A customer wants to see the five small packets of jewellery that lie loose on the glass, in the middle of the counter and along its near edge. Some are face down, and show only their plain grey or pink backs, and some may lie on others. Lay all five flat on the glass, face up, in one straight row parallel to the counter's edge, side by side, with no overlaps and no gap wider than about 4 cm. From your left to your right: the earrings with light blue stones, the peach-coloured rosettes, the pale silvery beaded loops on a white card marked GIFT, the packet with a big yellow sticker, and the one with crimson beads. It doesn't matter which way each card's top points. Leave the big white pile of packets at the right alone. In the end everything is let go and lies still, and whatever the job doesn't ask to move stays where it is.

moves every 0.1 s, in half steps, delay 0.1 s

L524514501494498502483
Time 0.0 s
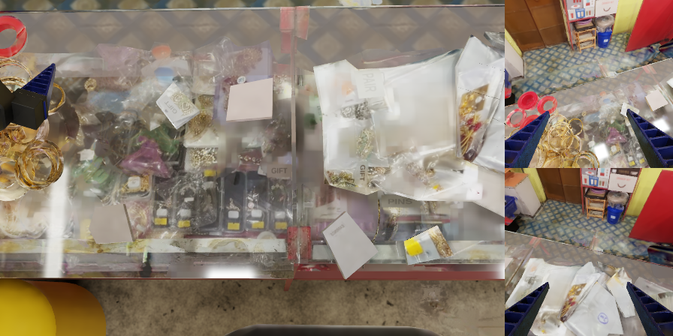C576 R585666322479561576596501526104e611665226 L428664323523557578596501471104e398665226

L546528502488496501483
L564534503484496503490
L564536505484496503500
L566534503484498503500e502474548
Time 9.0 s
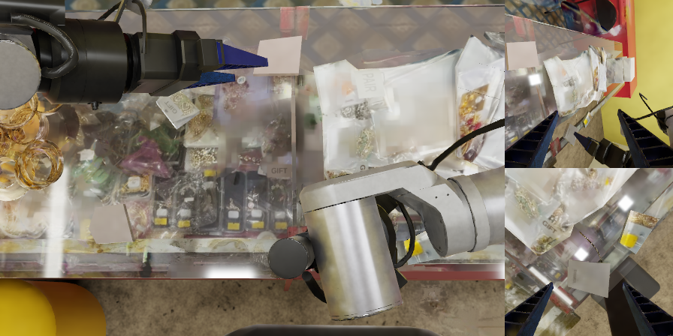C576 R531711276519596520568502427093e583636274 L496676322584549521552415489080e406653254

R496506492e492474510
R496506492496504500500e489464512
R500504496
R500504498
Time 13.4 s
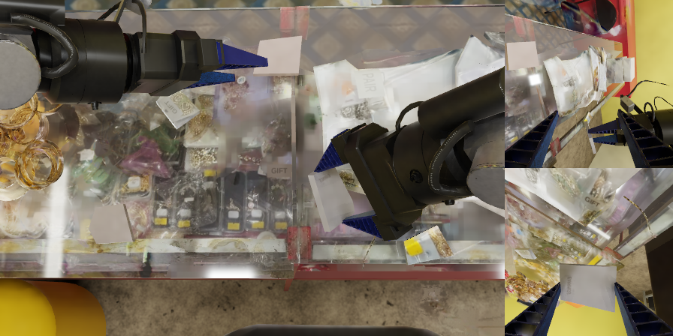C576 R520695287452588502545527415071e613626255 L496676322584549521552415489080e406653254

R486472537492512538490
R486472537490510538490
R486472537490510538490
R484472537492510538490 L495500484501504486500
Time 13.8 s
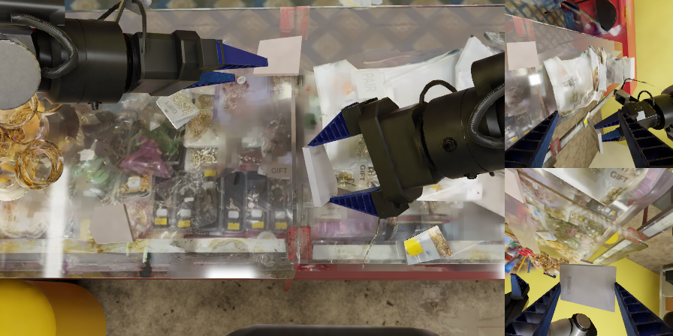C576 R517689294430571500532532411071e615632250 L496676322584549521552415489080e406654253

R484474535492510536490 L491500468501506472500
R484474535490510536490 L490506459497506468500
R482474535490510538490 L492504460497506468500
R491486524495506522490 L495502476497502482500
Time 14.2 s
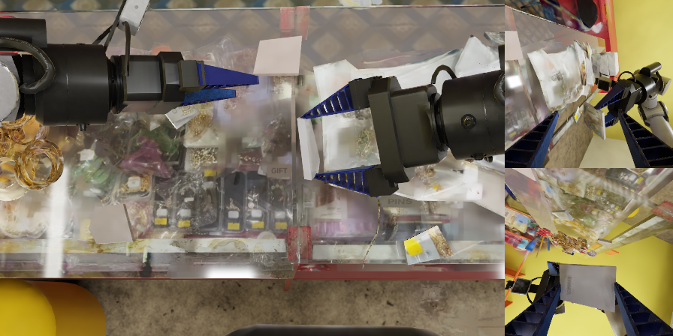C576 R513682300413550501518534408071e614641249 L495675316593533517535408486080e405660247

R493490520495506518490 L499504480497502484500
R489482522495504522490 L505498476501504480500
R489486520493506524490 L503506474499504480500
R495492514497504514490 L501502486499502488500
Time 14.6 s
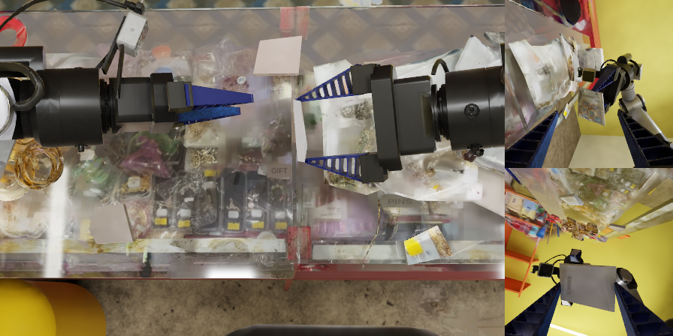C576 R510679304406535502510532406071e610649249 L495675311597520514522404485080e407666242

R494496510498502510490 L504502492498500490500
R491492512497504512490 L510500494498502490500
R492492510497504512490 L510504494498502490500
R494494508498502510490 L510500494500502490500
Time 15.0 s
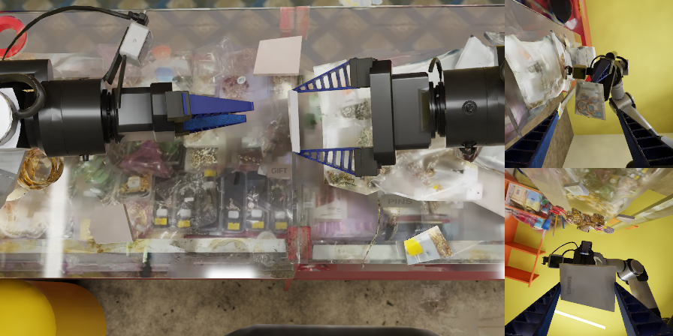C576 R508678306404527504505531405071e608653248 L496676309598513513515402486080e409670240

R494494508498502510490 L508502492498502492500
R494496508498502510490 L508502494498502492500
R494496508498502510490 L508502496500502492500
R496496506498502506490 L506500496500500494500
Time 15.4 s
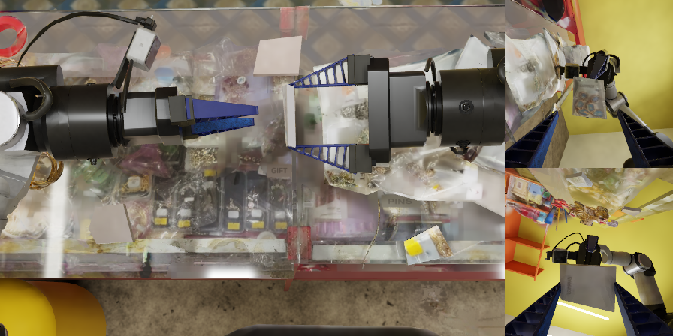C576 R507676307402520504502530405071e606656248 L498676308599507511509401485080e411672240

R500498504 L502500498
hold
hold
hold
